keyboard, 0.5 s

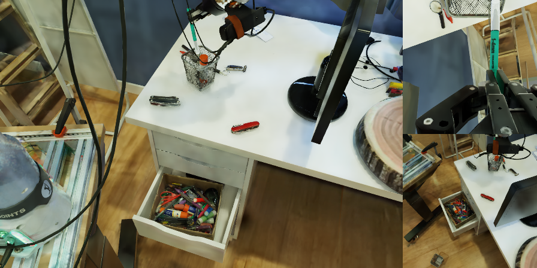R -21 498 818, -48 71 52, -73 0 -68, 8. Camera 749, 0 78 62, 100 0 0

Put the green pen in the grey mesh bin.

> d1 f72 w2 x8
